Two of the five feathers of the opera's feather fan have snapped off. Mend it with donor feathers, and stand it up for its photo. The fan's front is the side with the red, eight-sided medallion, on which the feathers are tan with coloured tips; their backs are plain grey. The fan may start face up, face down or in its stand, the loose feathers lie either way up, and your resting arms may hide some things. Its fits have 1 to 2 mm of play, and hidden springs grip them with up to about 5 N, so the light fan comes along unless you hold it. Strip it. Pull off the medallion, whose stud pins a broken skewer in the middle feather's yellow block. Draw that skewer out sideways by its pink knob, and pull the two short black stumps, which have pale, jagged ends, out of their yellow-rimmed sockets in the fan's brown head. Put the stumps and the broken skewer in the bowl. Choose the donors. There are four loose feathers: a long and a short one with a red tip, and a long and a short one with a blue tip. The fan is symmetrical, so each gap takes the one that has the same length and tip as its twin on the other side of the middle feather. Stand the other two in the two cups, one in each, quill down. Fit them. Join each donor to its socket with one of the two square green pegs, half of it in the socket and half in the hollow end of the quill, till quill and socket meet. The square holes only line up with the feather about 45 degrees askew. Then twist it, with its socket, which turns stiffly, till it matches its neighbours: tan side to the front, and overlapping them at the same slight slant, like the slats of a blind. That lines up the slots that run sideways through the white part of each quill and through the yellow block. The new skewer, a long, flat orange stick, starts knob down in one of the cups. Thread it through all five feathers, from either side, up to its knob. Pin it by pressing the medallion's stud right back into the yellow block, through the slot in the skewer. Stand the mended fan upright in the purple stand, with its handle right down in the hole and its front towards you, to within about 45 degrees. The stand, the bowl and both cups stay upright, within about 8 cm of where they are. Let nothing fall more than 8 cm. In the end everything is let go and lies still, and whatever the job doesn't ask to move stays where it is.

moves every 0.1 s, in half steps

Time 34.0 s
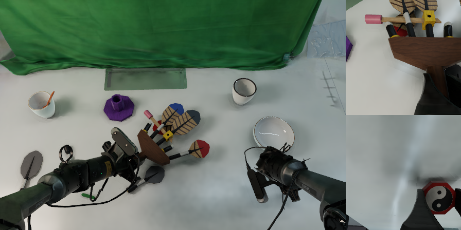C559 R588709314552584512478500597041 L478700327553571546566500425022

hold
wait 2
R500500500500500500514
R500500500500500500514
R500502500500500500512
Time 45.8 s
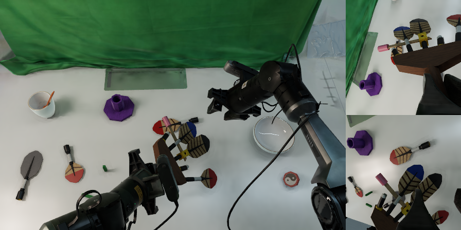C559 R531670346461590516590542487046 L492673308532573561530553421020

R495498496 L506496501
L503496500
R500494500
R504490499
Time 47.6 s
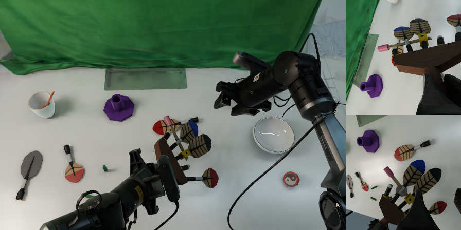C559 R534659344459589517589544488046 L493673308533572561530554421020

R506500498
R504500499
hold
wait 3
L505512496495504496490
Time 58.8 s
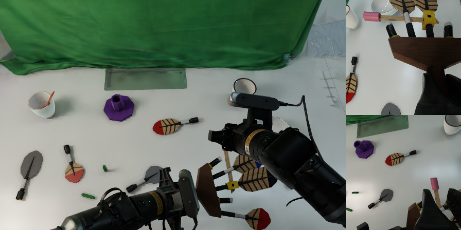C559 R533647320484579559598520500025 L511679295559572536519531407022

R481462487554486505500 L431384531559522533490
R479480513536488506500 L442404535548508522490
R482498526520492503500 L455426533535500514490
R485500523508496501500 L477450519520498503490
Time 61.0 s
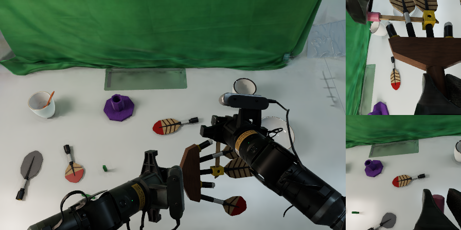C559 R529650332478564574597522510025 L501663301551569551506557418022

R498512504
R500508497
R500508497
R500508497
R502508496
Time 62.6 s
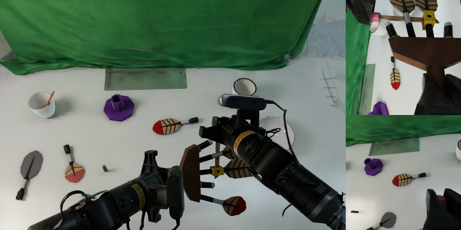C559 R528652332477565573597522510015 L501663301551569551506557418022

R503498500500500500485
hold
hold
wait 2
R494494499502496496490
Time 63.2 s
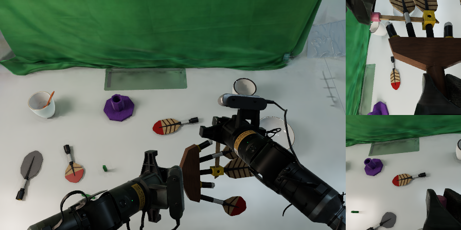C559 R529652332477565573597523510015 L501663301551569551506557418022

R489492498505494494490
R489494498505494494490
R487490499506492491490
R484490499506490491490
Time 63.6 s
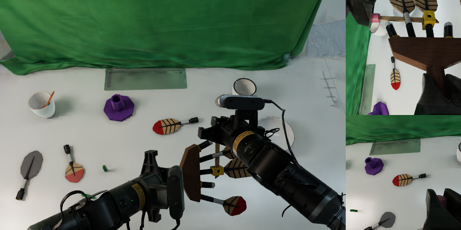C559 R528652331477564573597520513015 L501663301551569551506557418022

R487490499504492492490
R490492503504496495490
R494494505
R494494509
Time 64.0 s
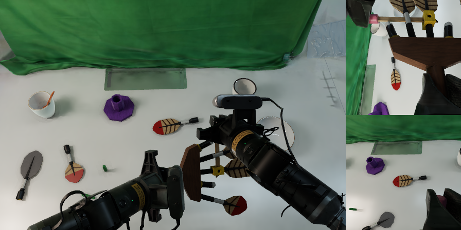C559 R527650332476563574597517516015 L502663301552568551506557418022

R494492512
R493492515
R496492515
R498494514
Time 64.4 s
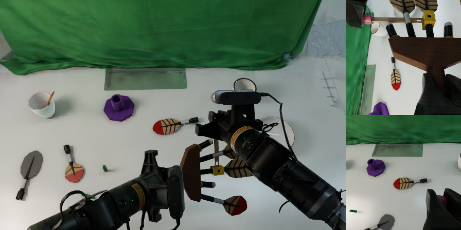C559 R526648333476562575597517518015 L502663301552568551506557418022

R498494514
R496494515
R498494514
R498494514
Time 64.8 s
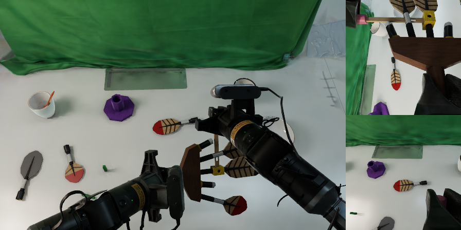C559 R526647336476562574597517518015 L502663301552568551506557418022

R496494515
R496496515
R496494515
R498494514
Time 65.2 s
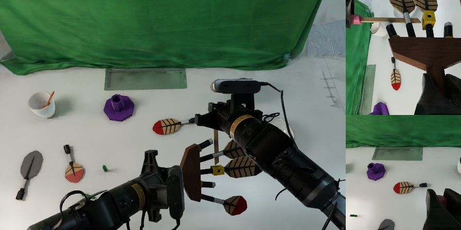C559 R526645338476562574597517518015 L502663301552568551506557418022

R497496512
R497498510
R496502505
R498502504
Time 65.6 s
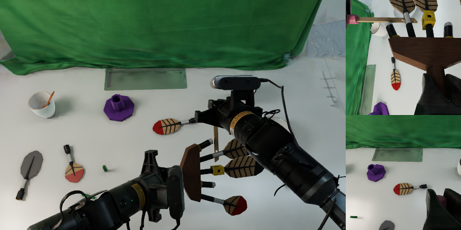C559 R526645339476562574597516518015 L502663301552568551506557418022

R497504502
R497504502
R497504502
hold
hold
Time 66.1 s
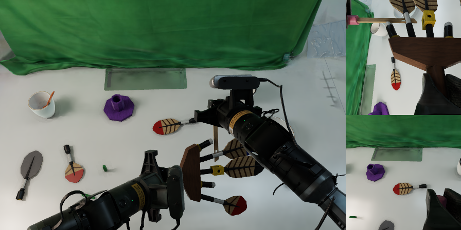C559 R525645339477563574597516517015 L502663301552569551506557418022

hold
hold
R499492508
R499486518
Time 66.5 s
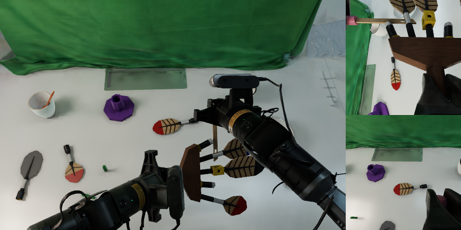C559 R525645340476563574597517517015 L502663301552569551506557418022

R499480528
R499476533
R500476534
R502476533
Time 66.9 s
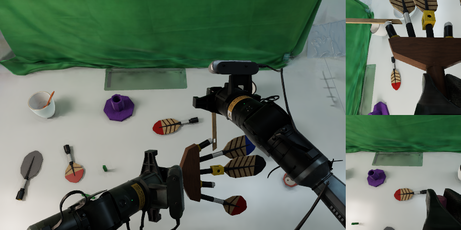C559 R525641345476563574597517516015 L501663301551569551506557418022

R506462525
R510448517
R529466543498500491490
R545494571498500484490
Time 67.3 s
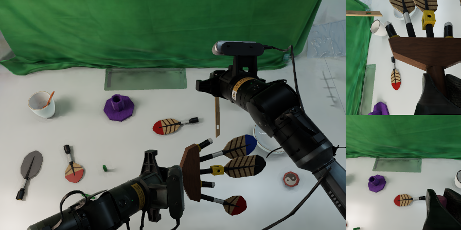C559 R527634351477563574597516516015 L501663301551569551506557418022

R563542590493496473490
R574576594491494467490
R581602570486482453490
R584614547483472443490
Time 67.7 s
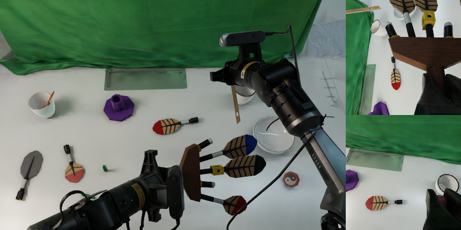C559 R539647366488572568598497520015 L501663301551569551506557418022

R584620520479460434490 L488500497494496499490
R586628499474454430490 L475502493489490498490
R589632479465452429490 L459496508490484497490
R594630469461454430490 L446490525492480496490
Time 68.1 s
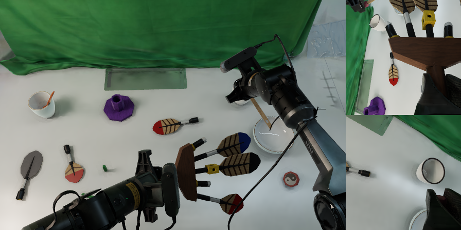C559 R552668366501584554583469546015 L498663302549570552512553416022

R598624455458458432490 L452490533499480496490
R601620445455462432490 L462492530505484496490
R593616447459470441490 L479496518505490496490
R582612452463474450490 L490494510505496496490
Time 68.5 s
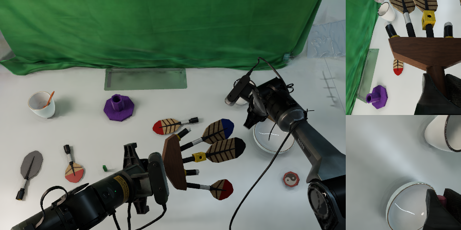C559 R567688358523591536558458570015 L492662306546570555520553417022

R554600468476484468490 L498492507
R528586484488490484490 L501492504
R510566497498496494490 L501494502
R504552502 L501494502
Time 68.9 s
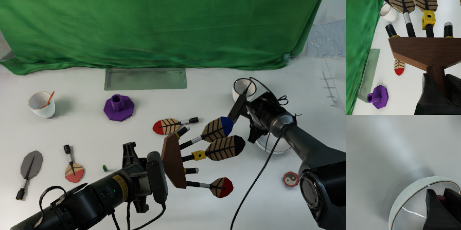C559 R572701355530591529550459576015 L492662306546569556520553418022

R504530502 L501496502
R503514500
R502506499
R502504499
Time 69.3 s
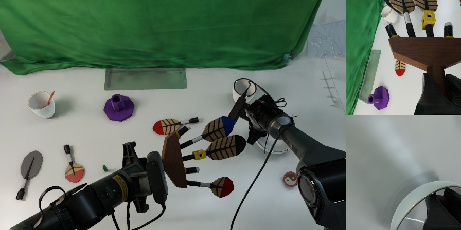C559 R572704355530591530550458576015 L492661306547568557520554418022

R502504499
R502504499
hold
hold
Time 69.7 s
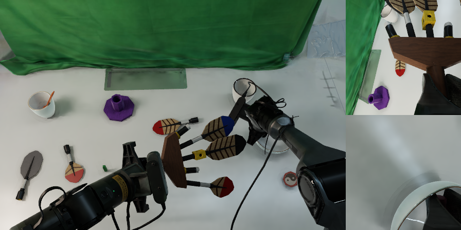C559 R572704355530590530549458576015 L492661306547568557520554418022

hold
hold
R502500499500500500516
R502500499500500500516
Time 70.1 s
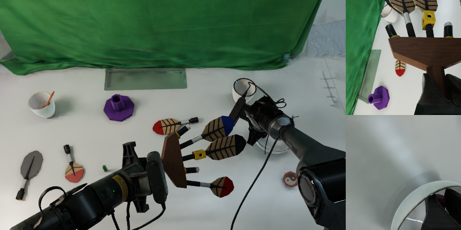C559 R572704355530590530549458576018 L492661306547568557521554418022

R500498500500500500512
hold
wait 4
R500482500
R500466500
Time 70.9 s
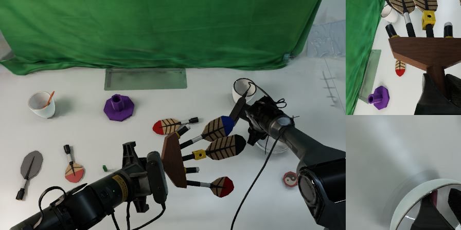C559 R572704355530590530549458576030 L492661306547568557521554418022

R500434497
R500406497
R514386472494502522500
R530376446488504541500
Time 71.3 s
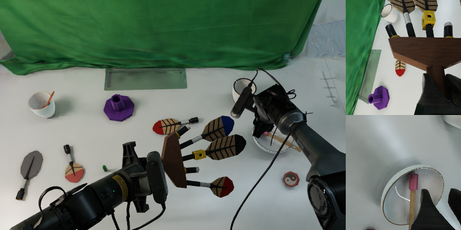C559 R574689353525592530552461576030 L492661306547568557521554418022

R508380412489492550500
R477388391497478550500
R445410374502466540500
R431428365508460534500
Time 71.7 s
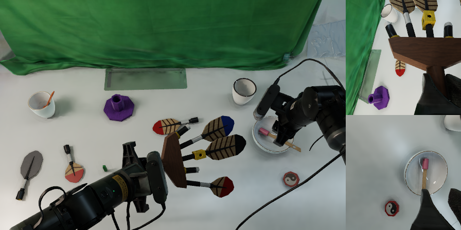C559 R570671336498595530551476582030 L492661306547568557521554418022

R418446362512456531500
R412454363518452529500
R387462387527444527500
R364468406533438525500
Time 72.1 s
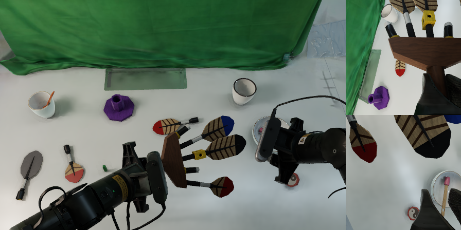C559 R555663314474589536531472591030 L492661306547568557521554418022

R351468426539436526500
R347466434543438528500
R361474443539448526500
R377482451532456524500
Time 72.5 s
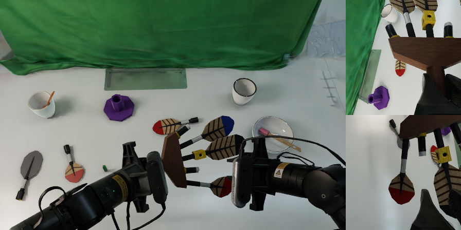C559 R531659303448575540504455589030 L492661306547568557521554418022

R412500478519474516500
R438514501510488510500
R467514509504498505500
R483510507
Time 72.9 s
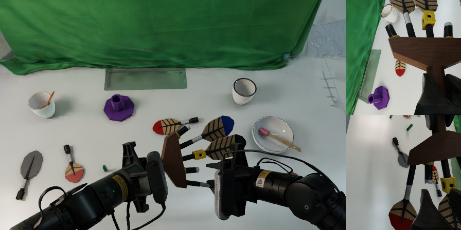C559 R521660301441570541499449586030 L492661306547568557521554418022

R492504503
R497504502
R497504502
R497504502
R498504501
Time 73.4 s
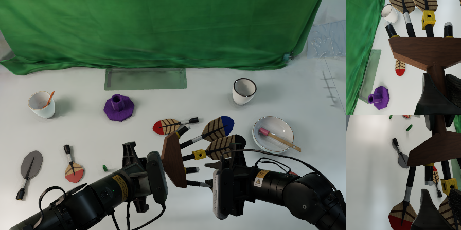C559 R521660302441570541499449586030 L492661306547568557521554418022

hold
hold
hold
R488508504501500502493
R477518509501500502493
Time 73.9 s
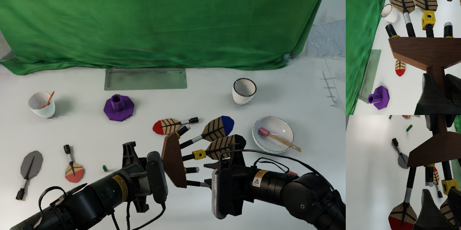C559 R520661302441570541499449586025 L492661306547568557521554418022

R463532517
R455540526502500503500
R461536524
R470528520
